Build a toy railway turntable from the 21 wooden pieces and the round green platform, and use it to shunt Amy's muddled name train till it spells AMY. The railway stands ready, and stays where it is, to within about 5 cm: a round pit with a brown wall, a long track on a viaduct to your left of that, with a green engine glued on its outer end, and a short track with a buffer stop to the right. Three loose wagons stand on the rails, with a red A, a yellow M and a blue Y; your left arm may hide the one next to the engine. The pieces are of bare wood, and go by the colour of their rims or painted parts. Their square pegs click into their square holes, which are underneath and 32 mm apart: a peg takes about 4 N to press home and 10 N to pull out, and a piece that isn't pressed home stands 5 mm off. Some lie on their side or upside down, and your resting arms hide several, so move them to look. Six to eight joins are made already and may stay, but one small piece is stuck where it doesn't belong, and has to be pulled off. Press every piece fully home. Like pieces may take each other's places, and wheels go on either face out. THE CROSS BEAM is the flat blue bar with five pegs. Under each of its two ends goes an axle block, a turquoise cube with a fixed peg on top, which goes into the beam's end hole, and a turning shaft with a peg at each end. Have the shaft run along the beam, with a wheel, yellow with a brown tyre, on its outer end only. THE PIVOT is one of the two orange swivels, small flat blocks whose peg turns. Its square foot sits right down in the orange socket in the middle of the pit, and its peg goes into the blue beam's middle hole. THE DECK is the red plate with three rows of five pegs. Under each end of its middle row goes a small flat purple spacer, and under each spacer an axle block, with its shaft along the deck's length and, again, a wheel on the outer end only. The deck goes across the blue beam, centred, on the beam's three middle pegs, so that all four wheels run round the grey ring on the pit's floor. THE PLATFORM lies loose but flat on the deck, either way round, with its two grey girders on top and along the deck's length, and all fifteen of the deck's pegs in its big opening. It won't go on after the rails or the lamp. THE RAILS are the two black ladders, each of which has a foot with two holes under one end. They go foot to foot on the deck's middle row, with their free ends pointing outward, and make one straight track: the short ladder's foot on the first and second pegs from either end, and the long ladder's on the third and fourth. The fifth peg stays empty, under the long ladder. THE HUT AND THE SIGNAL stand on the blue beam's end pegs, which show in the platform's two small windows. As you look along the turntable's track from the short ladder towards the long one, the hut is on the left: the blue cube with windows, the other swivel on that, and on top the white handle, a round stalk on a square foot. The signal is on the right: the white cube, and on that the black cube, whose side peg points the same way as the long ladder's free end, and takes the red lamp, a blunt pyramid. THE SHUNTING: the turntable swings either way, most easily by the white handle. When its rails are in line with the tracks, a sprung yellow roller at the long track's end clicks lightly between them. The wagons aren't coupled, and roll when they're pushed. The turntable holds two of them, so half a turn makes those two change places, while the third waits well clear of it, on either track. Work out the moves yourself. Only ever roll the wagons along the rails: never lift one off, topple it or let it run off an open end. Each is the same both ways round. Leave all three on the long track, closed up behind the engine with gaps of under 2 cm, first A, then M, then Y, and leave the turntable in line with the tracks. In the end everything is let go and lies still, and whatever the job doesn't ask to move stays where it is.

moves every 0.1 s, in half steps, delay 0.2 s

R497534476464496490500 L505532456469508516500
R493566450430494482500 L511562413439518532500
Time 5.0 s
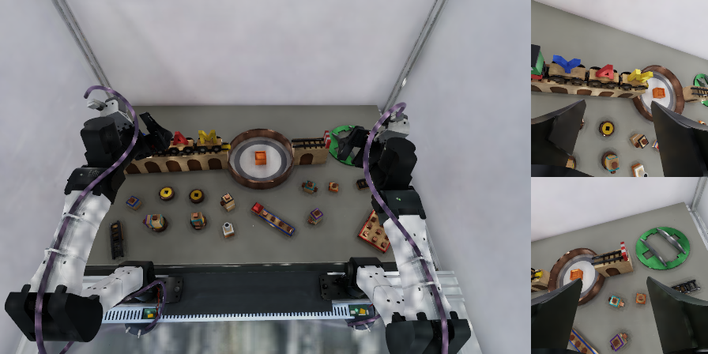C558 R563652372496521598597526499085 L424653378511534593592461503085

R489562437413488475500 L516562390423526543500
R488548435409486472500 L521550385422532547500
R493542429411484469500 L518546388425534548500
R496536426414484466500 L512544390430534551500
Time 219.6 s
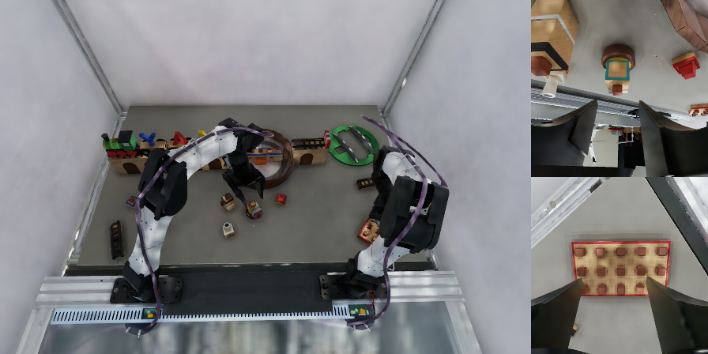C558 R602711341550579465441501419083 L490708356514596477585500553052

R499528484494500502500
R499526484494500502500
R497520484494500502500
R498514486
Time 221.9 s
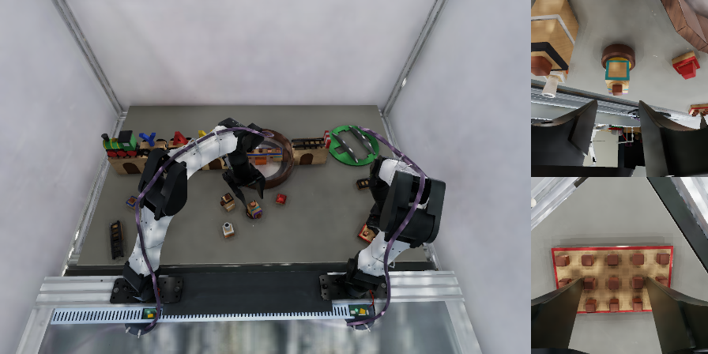C558 R602720338549579462441498419083 L490708356514596477585500553052

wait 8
L504512501504498499500
L508524504506496498500
L509534501506496498500
L511536503507496496500
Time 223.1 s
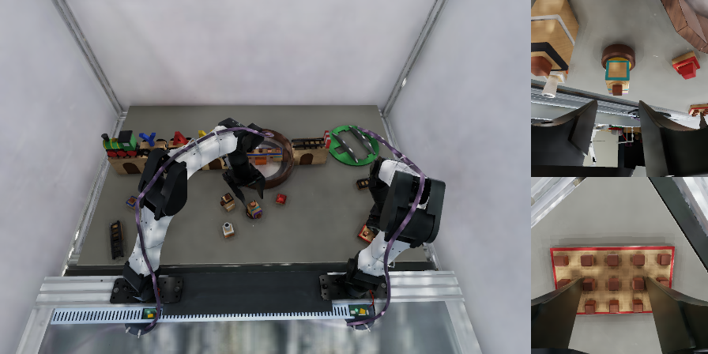C558 R602720338549579463441498419083 L490709356514596477585501553052

L514532504507496496500
L513528502507498496500
L515520502507498496500
L515512502507498496500
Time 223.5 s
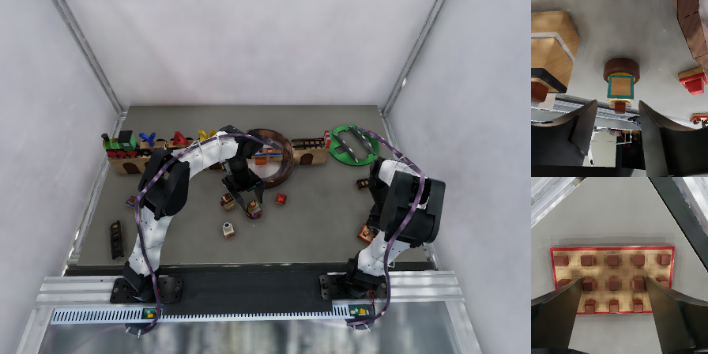C558 R602720338549579463441498419083 L490715355513596477584501554052

L514512498505500496500
L513510496
L512514492
L512514490
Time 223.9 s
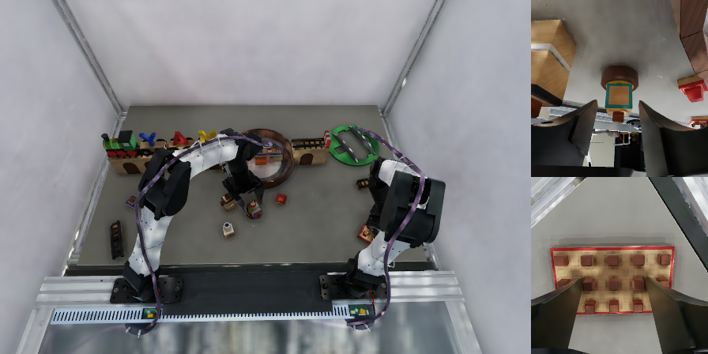C558 R602720338549579463441498419083 L490717355514597478584500555052

L512508490501502497500
L510500493
L510498497501500497493
L510498497502500499493
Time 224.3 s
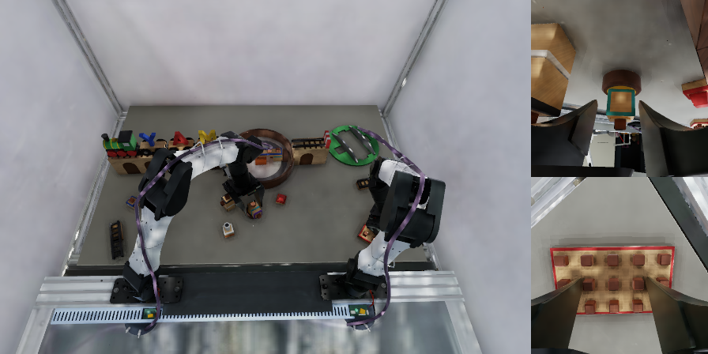C558 R602720338549579463441498419083 L490719354514596477584501555052

L510498497504500499495
L510498497
L510498497
L509498495
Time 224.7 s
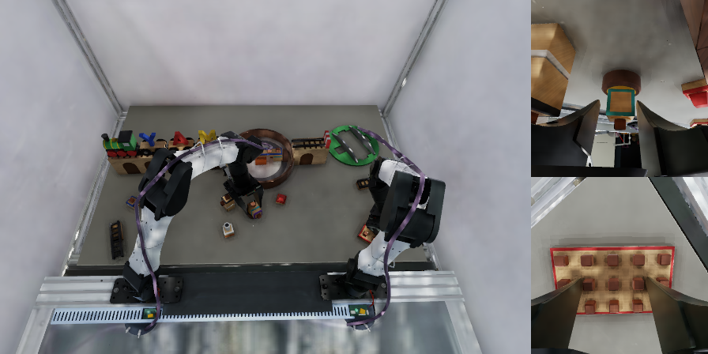C558 R602720338549579463441498419083 L490719354514596477584501555046

L507498496502502499494
L504498499502500499494
L501496502501500497495
L499496504
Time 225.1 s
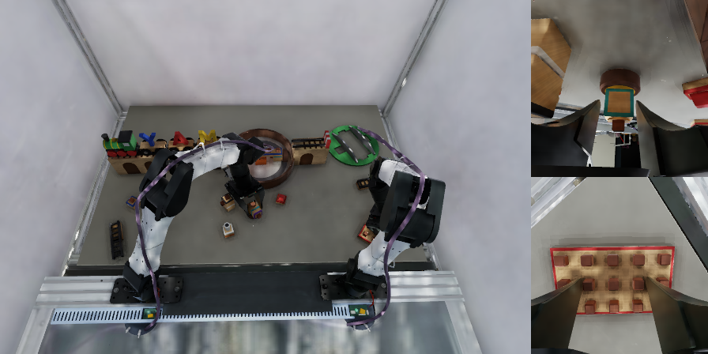C558 R602720338549579463441498419083 L491720353514597478584501554040

L499496503
L499494503
R500500500500500500479 L499494503502500499478
R500500500500500500479 L499494503502500499478
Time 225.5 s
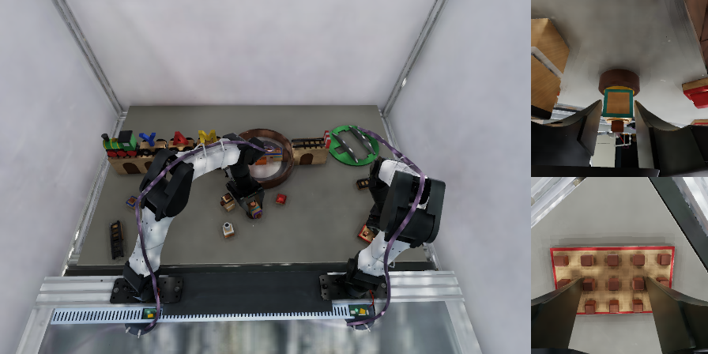C558 R602720338549579463441498419083 L491720353514597478584500554040

R500500500500500500460 L499494503502500499466
R498500501500502500460 L499494503500500500469
R498500501500502500460 L499494503500500500469
R498500501500502500460 L498494501500500500469
